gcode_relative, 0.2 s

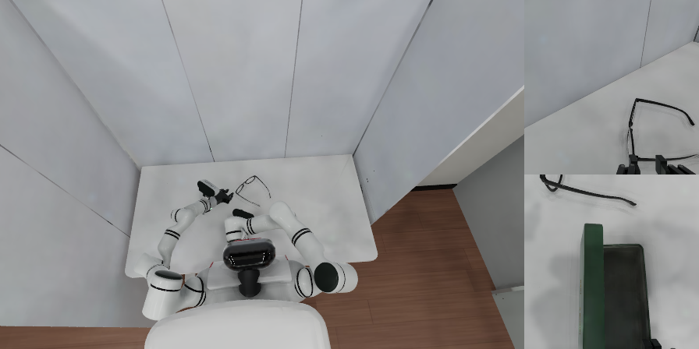R 261 35 44, 16 -7 -98, -40 -92 0, 3. L 483 100 118, 57 -50 -66, -66 -75 0, 25. Camera -107 -34 1363, 48 -3 -88, -7 -100 -1

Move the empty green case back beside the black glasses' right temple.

T1 G91 G1 X0.2 Y-27.6 Z-0.1 A0.0 B0.0 C0.0 S0.0
T2 G91 G1 X0.0 Y0.0 Z0.0 A0.0 B0.0 C0.0 S25.5
